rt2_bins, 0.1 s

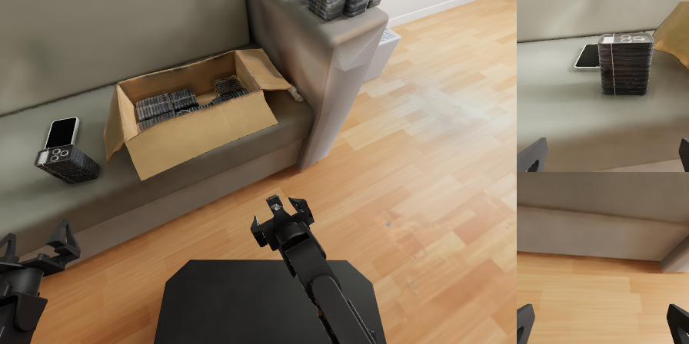R 405 -12 -10, 77 29 -57, 44 -88 15, 99. L 327 495 75, 93 33 -19, 33 -94 -4, 99. Base. Camera 219 27 520, 50 1 -87, 0 -100 0

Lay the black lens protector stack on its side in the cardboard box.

0 128 128 128 128 128 128 1 143 131 129 128 123 125 2 128 128 128
